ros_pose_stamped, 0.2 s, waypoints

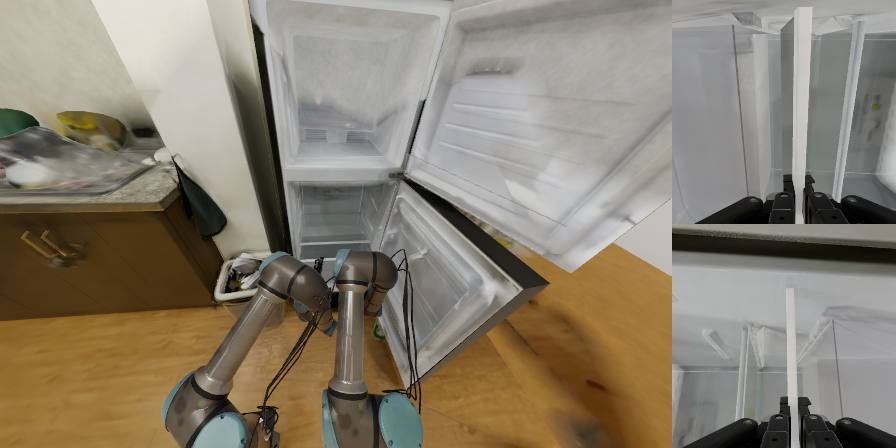R 699 -252 434, 93 -35 -9, -10 0 -99, 9. L 696 -44 433, 93 -35 -10, 10 0 99, 9. Camera -28 -13 1305, 76 -11 -64, -10 -99 5
right_pose: {position: {x: 0.6985, y: -0.2521, z: 0.4345}, orientation: {x: -0.433, y: 0.600, z: -0.559, w: 0.374}}
right_gripper: {position: 0.0087}
left_pose: {position: {x: 0.6956, y: -0.0445, z: 0.4327}, orientation: {x: 0.600, y: 0.434, z: 0.374, w: 0.558}}
left_gripper: {position: 0.0086}

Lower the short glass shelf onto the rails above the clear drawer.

right_pose: {position: {x: 0.7088, y: -0.2509, z: 0.3998}, orientation: {x: -0.413, y: 0.586, z: -0.574, w: 0.396}}
right_gripper: {position: 0.0000}
left_pose: {position: {x: 0.7062, y: -0.0435, z: 0.3989}, orientation: {x: 0.586, y: 0.414, z: 0.395, w: 0.574}}
left_gripper: {position: 0.0000}
